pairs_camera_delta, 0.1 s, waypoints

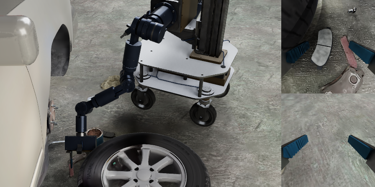R -127 -474 2703, -66 38 65, 45 -49 75, 92. L -314 381 1765, -1 100 -2, -100 0 2, 91. Base. Camera 1352, 0 -83 -56

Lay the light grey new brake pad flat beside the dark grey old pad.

R: position x=+0 y=+0 z=+0 rotation rx=-0.2 ry=-0.1 rz=+0.1 | L: position x=+0 y=+12 z=+4 rotation rx=+0.2 ry=+0.2 rz=+0.1
